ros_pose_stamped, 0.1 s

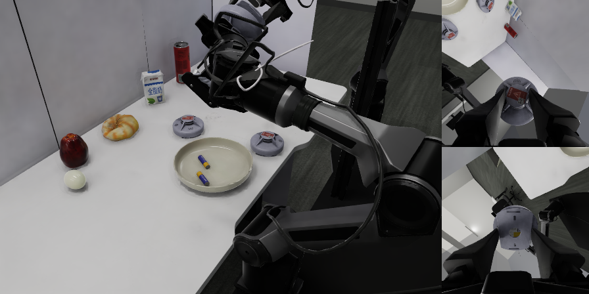R 188 57 423, 4 90 -44, -64 -31 -70, 60. L 186 119 395, 54 -83 -13, 65 30 70, 43. Camera -159 683 651, 43 -67 -60, -84 -54 -1
right_pose: {position: {x: 0.1884, y: 0.0565, z: 0.4231}, orientation: {x: -0.793, y: 0.300, z: 0.166, w: 0.503}}
right_gripper: {position: 0.0601}
left_pose: {position: {x: 0.1864, y: 0.1186, z: 0.3953}, orientation: {x: 0.585, y: 0.474, z: -0.072, w: 0.654}}
left_gripper: {position: 0.0435}

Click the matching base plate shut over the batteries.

right_pose: {position: {x: 0.1868, y: 0.0574, z: 0.4221}, orientation: {x: -0.793, y: 0.299, z: 0.166, w: 0.504}}
right_gripper: {position: 0.0452}
left_pose: {position: {x: 0.1866, y: 0.1188, z: 0.3955}, orientation: {x: 0.585, y: 0.474, z: -0.071, w: 0.654}}
left_gripper: {position: 0.0202}
